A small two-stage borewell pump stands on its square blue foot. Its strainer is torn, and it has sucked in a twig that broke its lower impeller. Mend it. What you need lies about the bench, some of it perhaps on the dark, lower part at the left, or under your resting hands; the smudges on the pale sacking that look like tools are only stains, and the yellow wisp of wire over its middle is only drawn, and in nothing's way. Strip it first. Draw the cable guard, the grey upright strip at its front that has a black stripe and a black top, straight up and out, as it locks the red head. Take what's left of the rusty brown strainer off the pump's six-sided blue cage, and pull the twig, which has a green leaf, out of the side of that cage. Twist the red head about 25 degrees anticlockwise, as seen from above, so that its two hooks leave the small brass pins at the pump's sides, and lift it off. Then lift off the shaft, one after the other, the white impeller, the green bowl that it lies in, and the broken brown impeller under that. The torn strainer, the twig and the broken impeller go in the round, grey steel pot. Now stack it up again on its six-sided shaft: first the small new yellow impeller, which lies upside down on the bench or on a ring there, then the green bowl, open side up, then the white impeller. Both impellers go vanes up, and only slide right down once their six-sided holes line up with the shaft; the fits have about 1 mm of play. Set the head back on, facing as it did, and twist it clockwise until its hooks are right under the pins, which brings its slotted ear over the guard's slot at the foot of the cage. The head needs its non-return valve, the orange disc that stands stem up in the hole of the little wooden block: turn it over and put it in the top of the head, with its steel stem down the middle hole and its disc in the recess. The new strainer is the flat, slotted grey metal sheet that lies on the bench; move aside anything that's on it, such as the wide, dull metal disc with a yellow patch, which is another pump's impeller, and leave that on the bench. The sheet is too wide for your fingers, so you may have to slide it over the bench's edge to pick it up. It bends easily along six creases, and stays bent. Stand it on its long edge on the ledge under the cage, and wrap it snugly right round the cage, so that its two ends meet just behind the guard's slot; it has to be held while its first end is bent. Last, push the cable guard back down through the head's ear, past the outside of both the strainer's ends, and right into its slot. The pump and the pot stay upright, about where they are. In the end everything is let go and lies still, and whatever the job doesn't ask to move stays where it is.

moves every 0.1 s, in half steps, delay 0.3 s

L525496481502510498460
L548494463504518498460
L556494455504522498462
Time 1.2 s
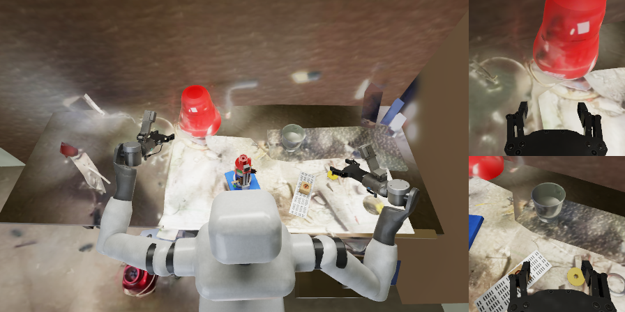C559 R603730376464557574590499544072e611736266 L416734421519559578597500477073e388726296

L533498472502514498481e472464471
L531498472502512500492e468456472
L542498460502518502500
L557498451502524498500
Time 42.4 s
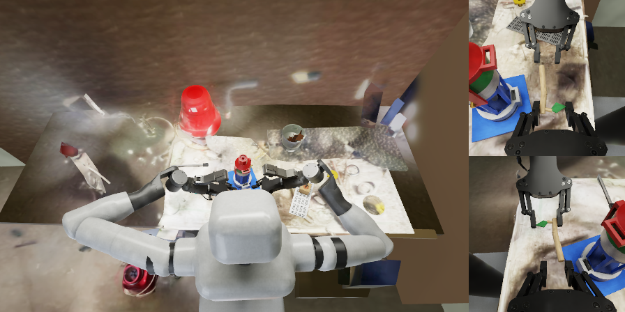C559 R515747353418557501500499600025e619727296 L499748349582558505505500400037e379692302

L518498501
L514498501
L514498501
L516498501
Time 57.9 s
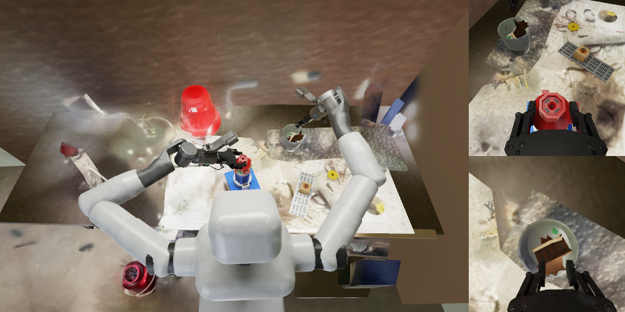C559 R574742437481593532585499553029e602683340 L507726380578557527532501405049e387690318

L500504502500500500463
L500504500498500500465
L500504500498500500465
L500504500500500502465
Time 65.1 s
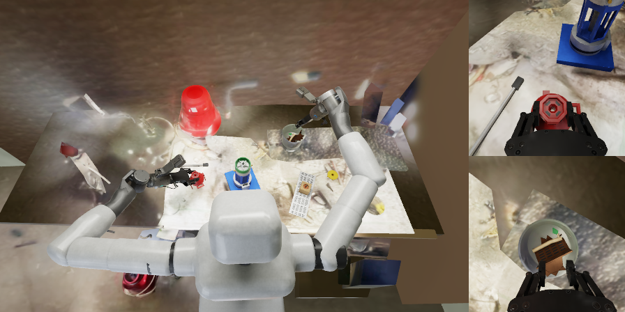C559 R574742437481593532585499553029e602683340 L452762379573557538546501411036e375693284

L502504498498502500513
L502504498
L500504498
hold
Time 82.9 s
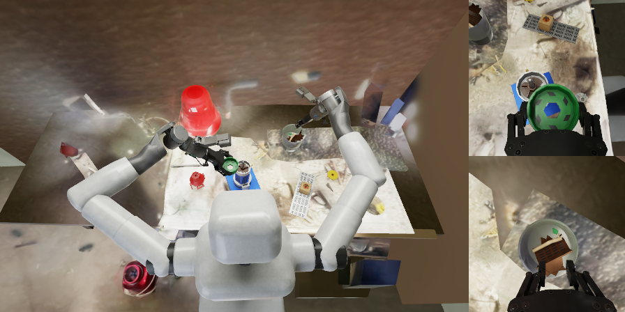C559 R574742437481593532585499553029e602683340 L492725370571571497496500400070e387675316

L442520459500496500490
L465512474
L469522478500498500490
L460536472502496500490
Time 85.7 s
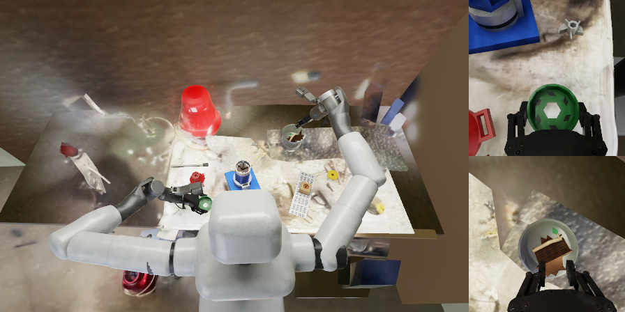C559 R574742437481593532585499553029e602683340 L464777350570571506508500400070e375691289

L498514498
L498508498500498500514
hold
hold
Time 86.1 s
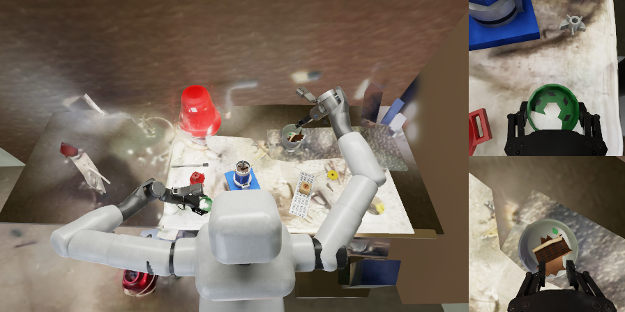C559 R574742437481593532585499553029e602683340 L464780350570571506508500400070e376692290

hold
hold
hold
hold
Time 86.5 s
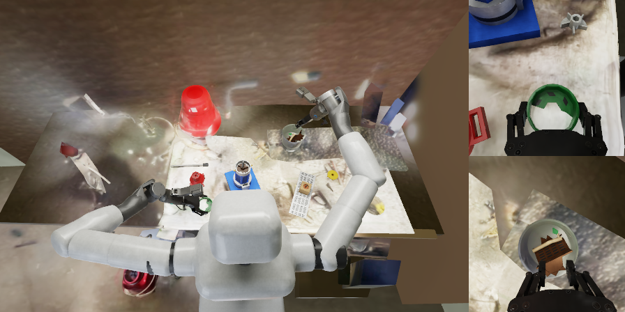C559 R574742437481593532585499553029e602683340 L464781350570571507509500400072e376692290

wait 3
L500486500
L500472500
L490456505
L480448505
L466440506
L458434504
L472458508
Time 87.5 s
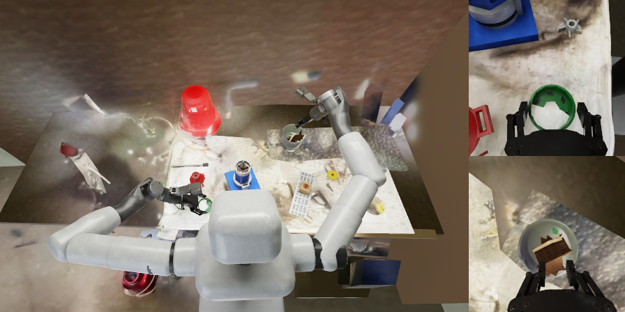C559 R574742437481593532585499553029e602683340 L462775349570571506509499400072e375691286

L492484508
L500496502
hold
hold
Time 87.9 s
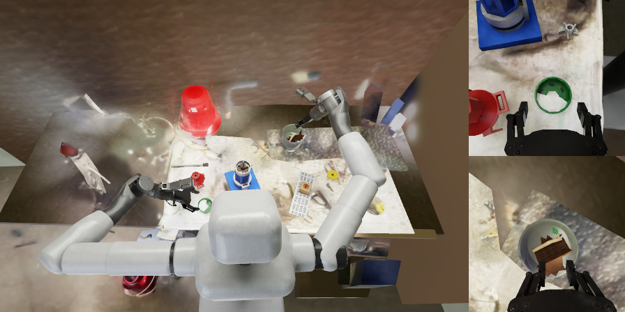C559 R574742437481593532585499553029e602683340 L456766349570571507509500400072e374689279

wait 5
R492496500502498500500e500498500
R468484502504492500500e500490500
R436466499508484502500e498480500
R404452495512476501500e496470498
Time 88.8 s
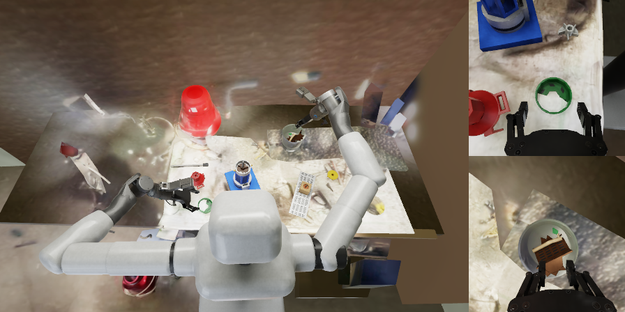C559 R574742437480593532585499553029e602683340 L456766349570571507509500400072e374689279

R381444482514470501500e496462498
R366442467514468503500e496456494
R359446448514466503500e496450492
R358454428510466501500e493446490
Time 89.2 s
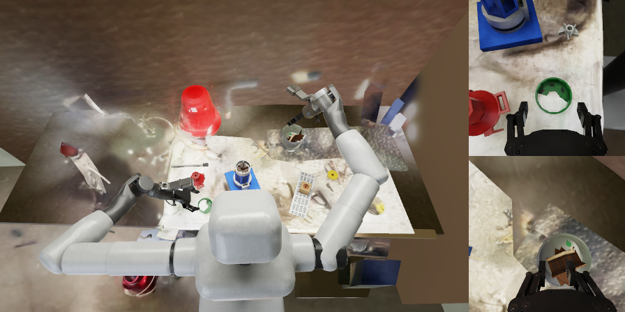C559 R560734436475590535578497563029e602678340 L456766349570571507509500400072e374689279

R365466409506468500500e491444488
R378480396504470500500e493444484
R398494383500474498500e495444480
R419508378496480496500e495446478
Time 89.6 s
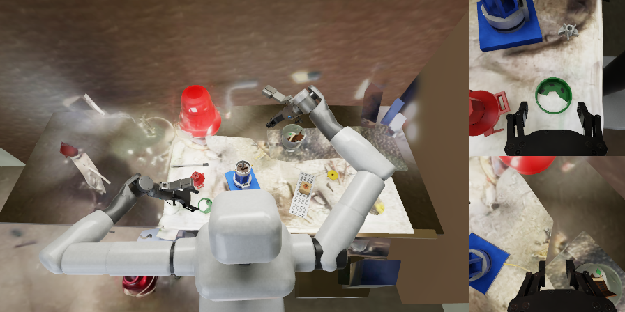C559 R531724425464586536562494578029e601668338 L456766349570571507509500400072e374689279

R439518381494484496500e495452476
R458524388492488494500e495456476
R474526399492492492500e495462478
R485524417494494492500e497470482
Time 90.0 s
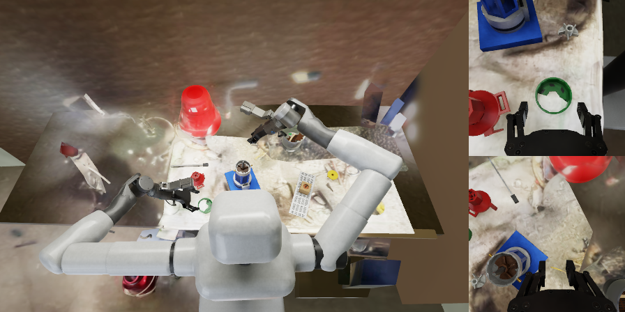C559 R511723402458586528549495587029e600658334 L456766349570571507509500400072e374689279

R495522438494496494500e497478486
R498514464e497486490
R499506486e500494496
R500502496
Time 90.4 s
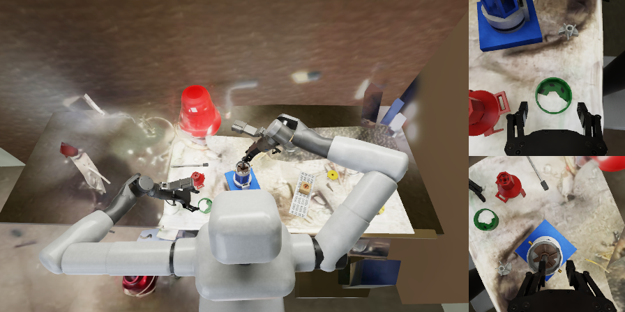C559 R507727383460589521544499590029e599651330 L456766349570571507509500400072e374689279

hold
hold
hold
R496512498500490500500
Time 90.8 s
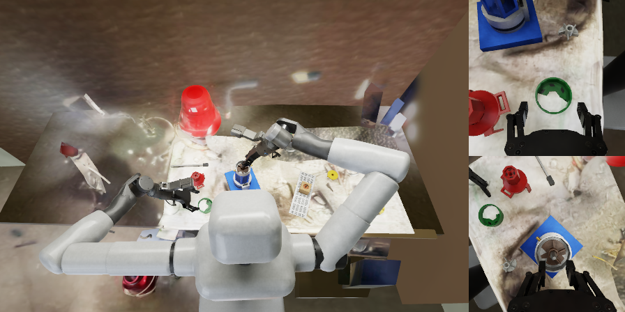C559 R507729380461590520544499590029e599650329 L456766349570571507509500400072e374689279

R492522500500484500500
R492524502498484500500
R494522502500484500500
R496516504500490500500
R496516502498492500500e488494505
R496516504500490500500e486494507
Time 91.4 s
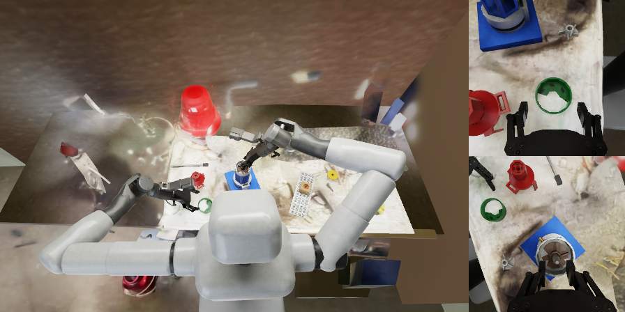C559 R505732380459590516534499594029e598651331 L456766349570571507509500400072e374689279

R500516504500490498500
R498514504500492500500
R496514502500492500500
R498512502500492500500
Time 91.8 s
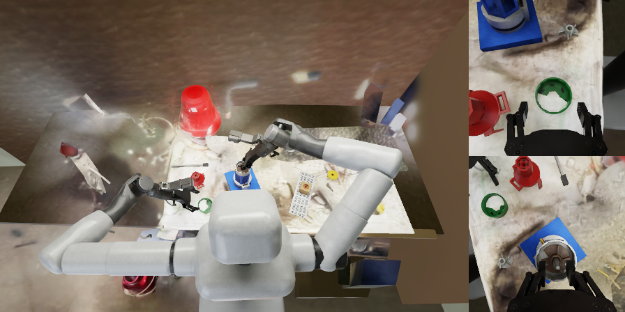C559 R505735380458590513527499596029e597652333 L456766349570571507509500400072e374689279

R498512502500492500500
R498510502
R498508502500496500500
R500508502
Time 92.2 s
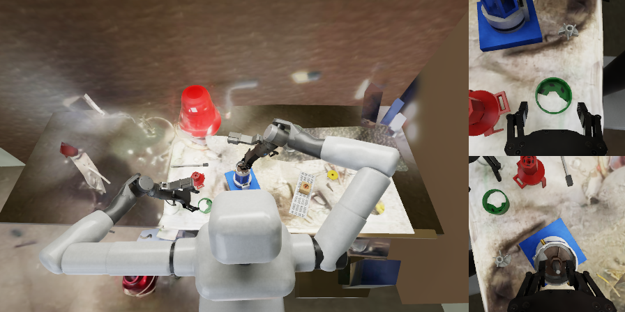C559 R504738380457590510520499598029e595652334 L456766349570571507509500400072e374689279

R500508502
R500510502
R500510502
R500510502
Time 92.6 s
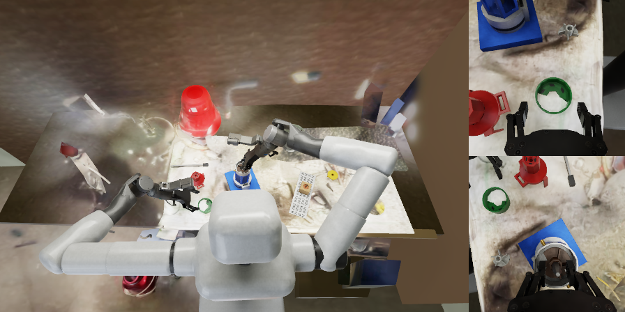C559 R504739380457590509518499598029e595653335 L456766349570571507509500400072e374689279

R500510502
R500510500
R500510500
R500510500
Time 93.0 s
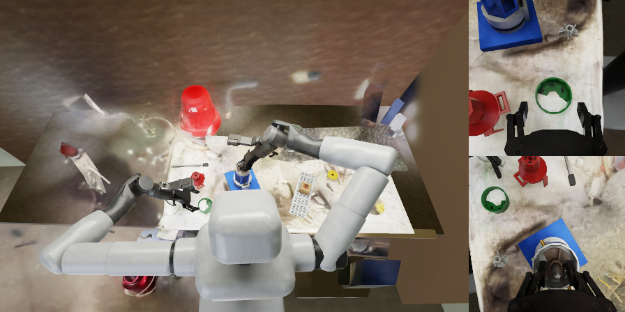C559 R504741381456590509518499598029e595654335 L456766349570571507509500400072e374689279

R500508500
R500506500500500498471
R500504500500500498471
R500502500500500500483
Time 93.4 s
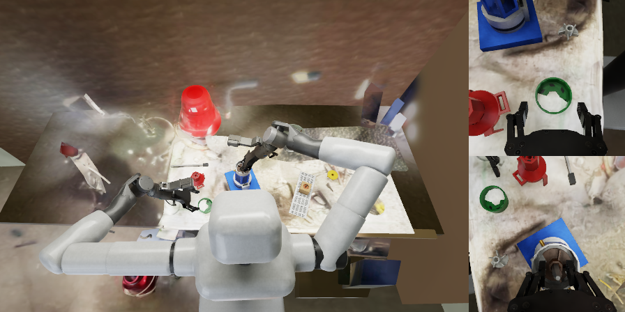C559 R504742381456590509518499598029e595654336 L456766349570571507509500400072e374689279

R500502500500500500483
R500502500500500500483
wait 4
R500484500
R500466500
R500452500
R500450502
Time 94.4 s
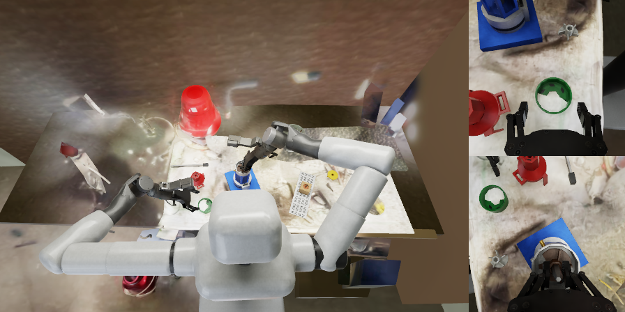C559 R504742381457590509518499598018e594654335 L456766349570571507509500400072e374689279

R498450502
R498450500
R498430500
R498408502
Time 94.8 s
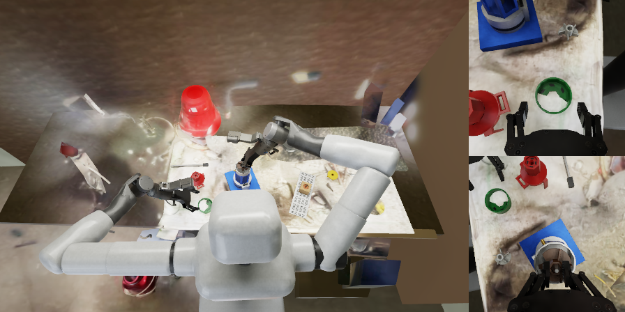C559 R504735381457590509518498598018e595651334 L456766349570571507509500400072e374689279

R498436504
R498476506
hold
hold
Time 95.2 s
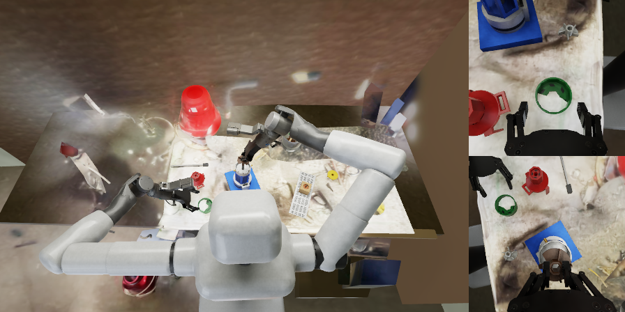C559 R504723380457590508518500598018e594646330 L456766349570571507509500400072e374689279

R502498508500502500490e498500502
R510498534498508502490e498508508
R524504565498514504490e499518516
R539510596498522504490e499528522
R556518617498528506490e500536528
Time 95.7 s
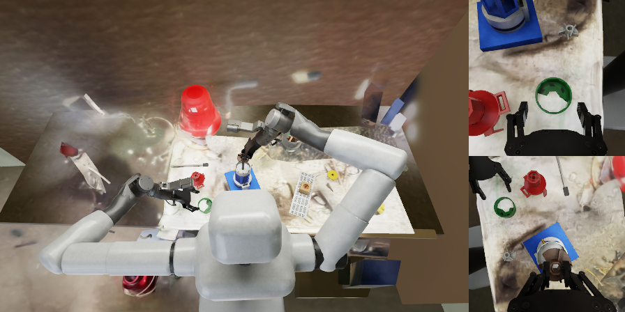C559 R504720382456589510519499598018e594646330 L456766349570571507509500400072e374689279

R575528630498532506490e500542530
R597540633498534502490e500548530
R619552630498536500490e500552530
R633560617498536498490e499552526
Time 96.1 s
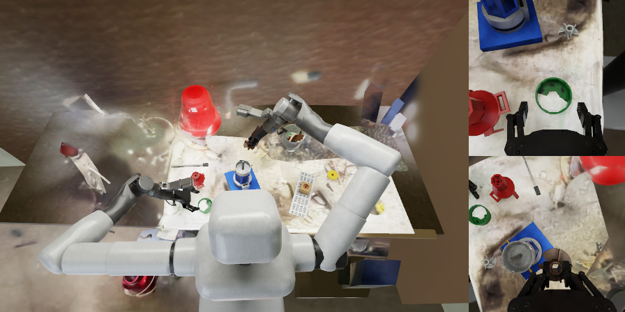C559 R513722402455588516534501594018e594652334 L456766349570571507509500400072e374689279

R642566600498536496490e501552524
R643566582498534494490e501552520
R636562563496530492490e501548516
R619552544496526494490e501540512
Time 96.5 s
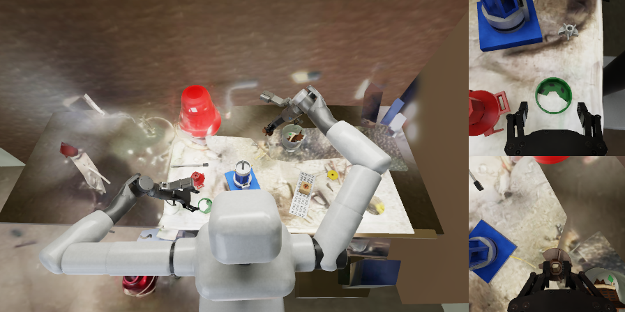C559 R537733427461589525556501583018e594662340 L456766349570571507509500400072e374689279

R588538529498520496490e500528508
R553522515500512496490e502516504
R520508505e502506500
R506500502
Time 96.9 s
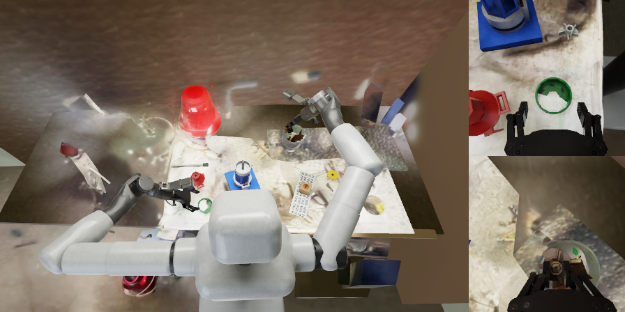C559 R562745439471591530572500570018e594671343 L456766349570571507509500400072e374689279

hold
hold
hold
R502502500
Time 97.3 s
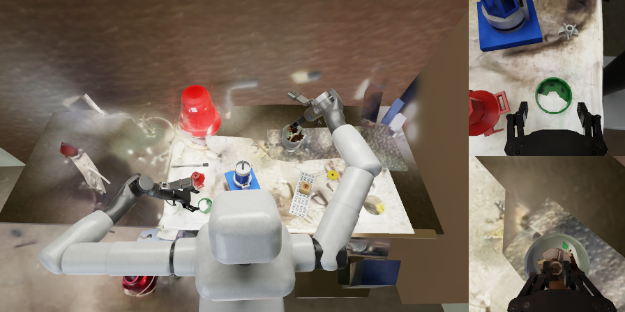C559 R567747440473591531574499567018e594672344 L456766349570571507509500400072e374689279

R502504500
R500508500
R498508500
R498508500
R498508500
R498508500
R498508500
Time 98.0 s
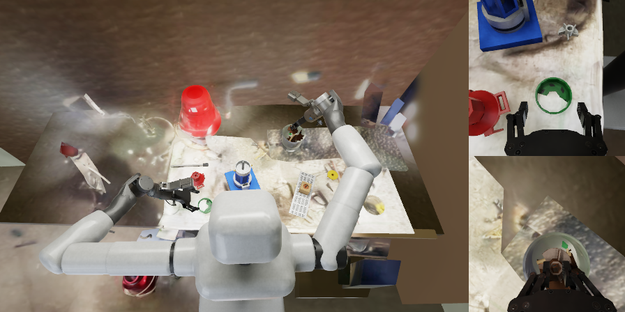C559 R567748440474591531574499567018e594673344 L456766349570571507509500400072e374689279

R500508500
R498508500
R498508500
R498508500
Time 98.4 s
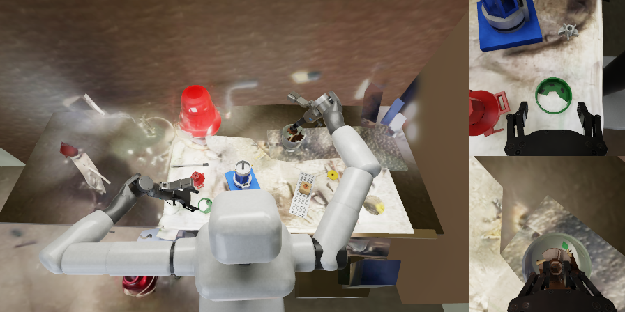C559 R567750440474591531574499567018e594674344 L456766349570571507509500400072e374689279

R498508500
R498508500
R498506500
R500506500
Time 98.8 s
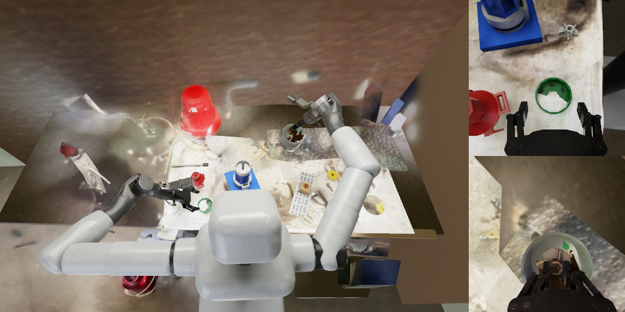C559 R567751440474591531574499567018e594674344 L456766349570571507509500400072e374689279

R500506502
R500508502
R498508502
R496506500
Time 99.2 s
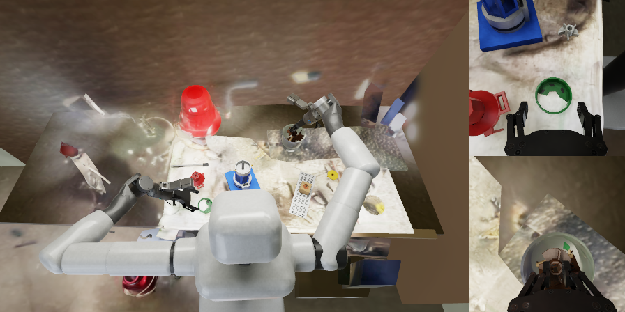C559 R567753440474591531574499567018e594675344 L456766349570571507509500400072e374689279

R496506500
R496508500
R498510500
R498508500
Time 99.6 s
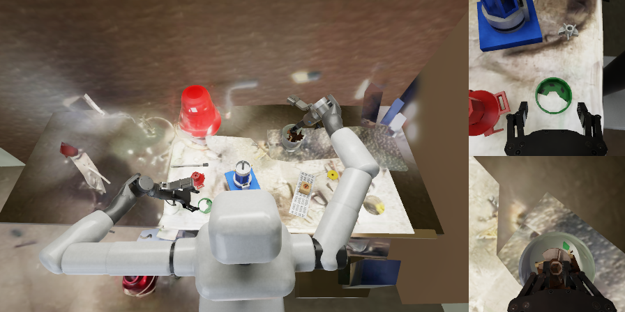C559 R568755440474591531574499567018e594676344 L456766349570571507509500400072e374689279

R498506502
R498506502
R498506502
R496506502
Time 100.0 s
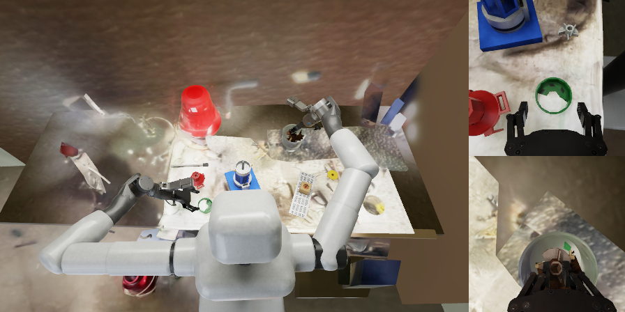C559 R567757440474591531574499567018e594677344 L456766349570571507509500400072e374689279

R496508502
R496506502
R496502502
R496498502
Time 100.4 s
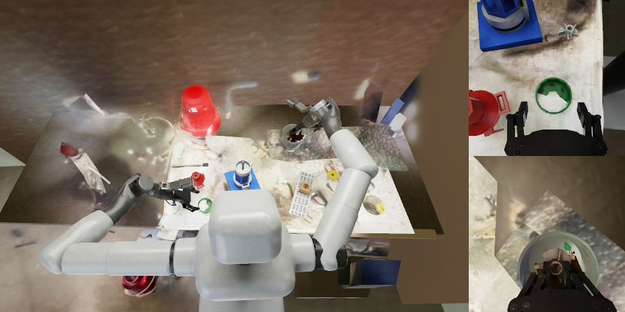C559 R568758440474591531574499567018e594678345 L456766349570571507509500400072e374689279

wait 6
R500500500500500500514
R500500500500500500511
R500500500500500500508
hold
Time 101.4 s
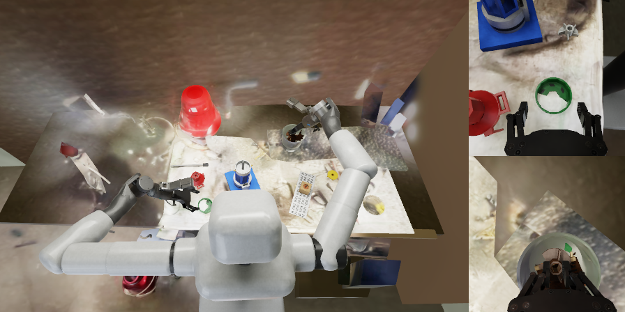C559 R567759440473591531574499567018e594678345 L456766349570571507509500400072e374689279

hold
hold
R500466500
R500432500
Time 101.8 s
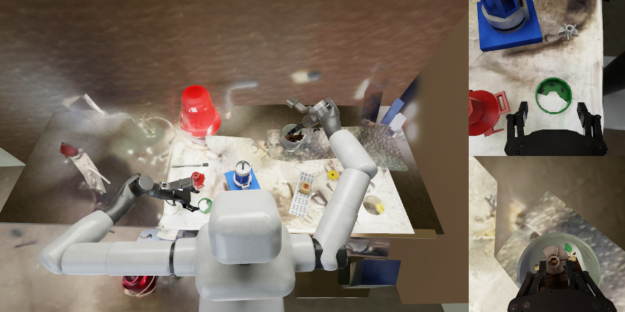C559 R567759440473591531574499567028e594678345 L456766349570571507509500400072e374689279

R500414502500498500538
R502418500500498500538
R502452502502500498526
R504484500502502498507
R502504496
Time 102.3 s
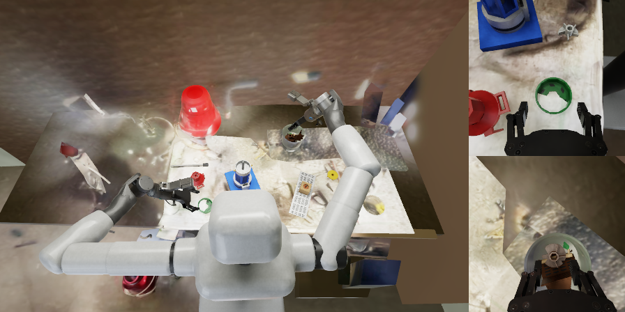C559 R567746440473591530574500568049e594673344 L456766349570571507509500400072e374689279

hold
hold
hold
R514504493e506502498
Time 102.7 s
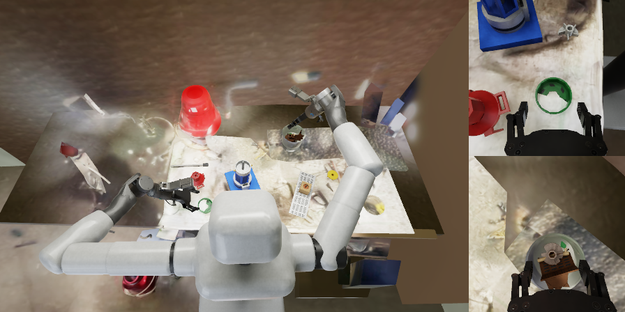C559 R567742440474591531574498567065e594670343 L456766349570571507509500400072e374689279

R549518477496498496500e527504484
R592534453496496492500e552506467
R618550427493496490500e577510448
R633562403491494490500e588516431
R628568383490490493500e592522417
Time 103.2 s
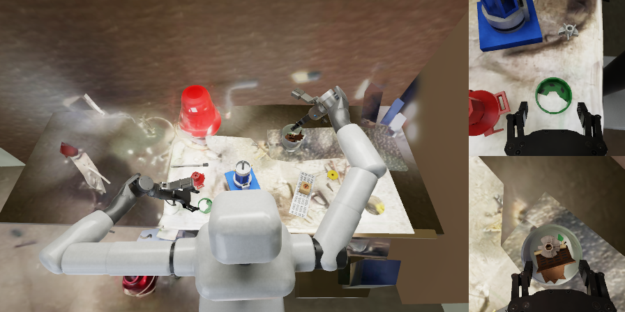C559 R574744437475592530573498568065e598671340 L456766349570571507509500400072e374689279

R615570370490488493500e587526405
R591568365492488496500e577530400
R565560370492486498500e563530400
R546552387494488500500e545530411
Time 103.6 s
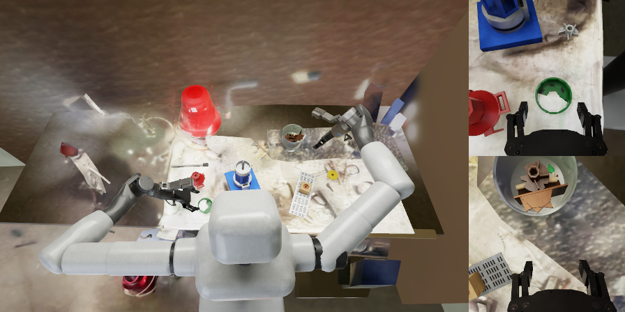C559 R601757417481595524569496572065e615674326 L456766349570571507509500400072e374689279

R525538414496490502500e530524430
R511522445498494502500e518514457
R501508478e507506484
R500502496
